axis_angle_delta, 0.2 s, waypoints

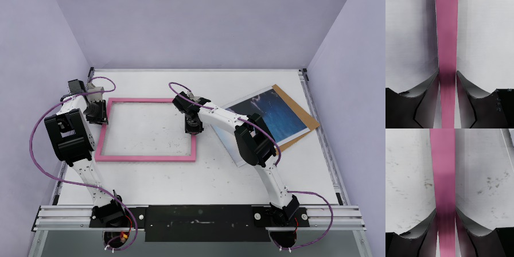R 370 22 17, 38 1 -92, 0 -100 -2, 20. L 416 432 27, 40 -12 -91, -1 -99 13, 21. Camera -156 28 934, 51 0 -86, 0 -100 0

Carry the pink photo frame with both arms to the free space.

right position: 0.3 -0.6 -0.8; rotation: -0.71 -0.68 0.21 1.8; gripper: 0.0
left position: 0.2 -0.4 -1.2; rotation: -0.97 -0.09 0.21 2.2; gripper: 0.0
